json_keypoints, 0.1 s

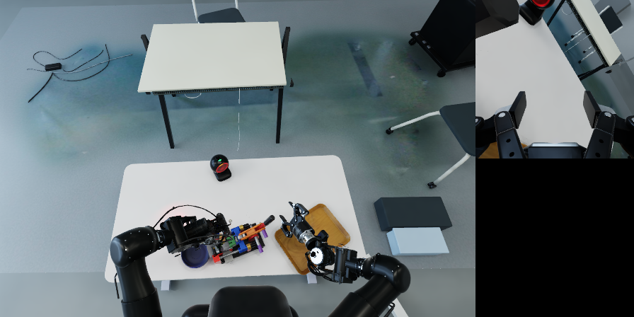R 452 -205 170, 82 35 -45, 57 -50 65, 73. L 332 92 152, 9 -17 -98, -92 -38 -2, 41. Camera 79 -10 1292, 49 1 -87, -1 -100 -2
{"right": {"points": [353.3, -247.1, 223.6, 425.3, -181.4, 139.6, 478.3, -227.9, 199.9]}, "left": {"points": [320.8, 112.2, 269.4, 303.8, 80.1, 151.0, 360.1, 103.4, 152.3]}}

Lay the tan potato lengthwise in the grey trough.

{"right": {"points": [353.4, -246.9, 224.0, 425.1, -181.1, 139.7, 478.6, -227.8, 200.3]}, "left": {"points": [314.1, 103.0, 249.2, 311.0, 79.8, 131.1, 329.8, 86.5, 131.0]}}
